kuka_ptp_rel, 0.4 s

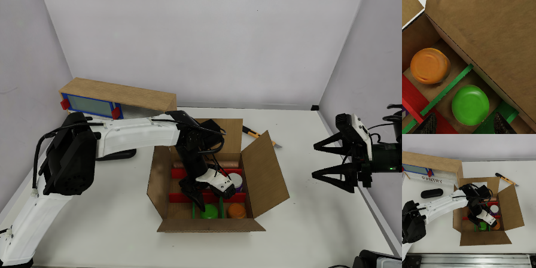R joints -11 56 58 -72 -64 -69, 190 -279 274, 30 85 -42, -94 33 0, 85. L joints -55 134 116 -65 31 75, 203 -45 79, -37 -37 -85, -74 68 2, 59. Camera -183 -18 678, 74 0 -67, 2 -100 2

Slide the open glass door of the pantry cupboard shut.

R: GRIP(86.0)
L: PTP_REL {A1 5.68, A2 -5.61, A3 0.42, A4 5.65, A5 3.83, A6 -4.99}
L: GRIP(0.0)
